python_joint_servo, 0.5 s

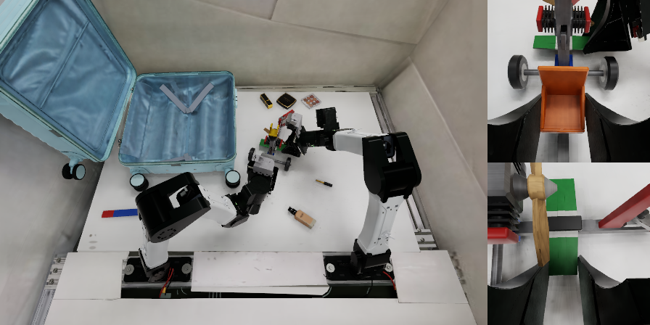R joints 10 117 69 -2 -49 -42, 431 -118 32, 28 82 -50, 94 -33 -1, 32. L joints -61 110 42 53 -40 -10, 316 -33 76, 93 -32 -18, -33 -95 1, 44. Camera -115 39 850, 51 0 -86, -1 -100 -1
right.servo_j([0.172, 2.046, 1.206, -0.038, -0.863, -0.727])
right.gripper.move(0.032)
left.servo_j([-1.063, 1.914, 0.742, 0.933, -0.706, -0.169])
left.gripper.move(0.044)

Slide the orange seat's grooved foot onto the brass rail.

right.servo_j([0.172, 2.045, 1.206, -0.033, -0.855, -0.727])
right.gripper.move(0.021)
left.gripper.move(0.000)
